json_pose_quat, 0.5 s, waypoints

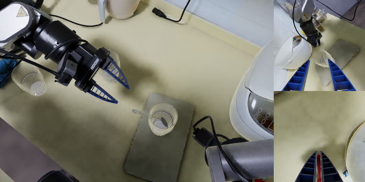R 411 -356 23, 32 -11 -94, 94 -11 34, 8. L 332 -23 218, 0 -94 -34, -76 22 -61, 45. Camera 155 -199 717, 37 26 -89, 57 -82 0
{"right": {"position": [0.411, -0.356, 0.023], "rotation": [0.150, 0.741, 0.649, 0.088], "gripper": 0.008}, "left": {"position": [0.332, -0.023, 0.218], "rotation": [0.241, 0.343, -0.743, 0.522], "gripper": 0.045}}

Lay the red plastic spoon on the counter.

{"right": {"position": [0.410, -0.356, 0.031], "gripper": 0.028}, "left": {"position": [0.323, -0.043, 0.196], "rotation": [0.248, 0.358, -0.736, 0.518], "gripper": 0.032}}
